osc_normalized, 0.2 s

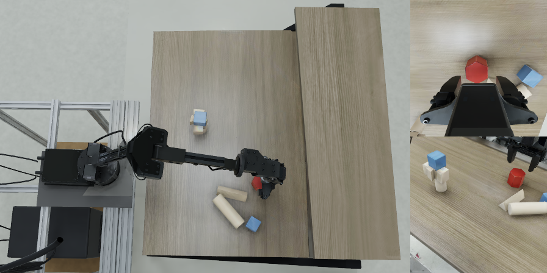R 417 -26 79, -2 -1 -100, 1 -100 1, 55. Camera 283 -190 1198, -1 24 -97, 100 4 0

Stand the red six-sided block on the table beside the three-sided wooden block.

[0.011, 0.007, 0.029, -0.001, -0.011, 0.000, -1.00]
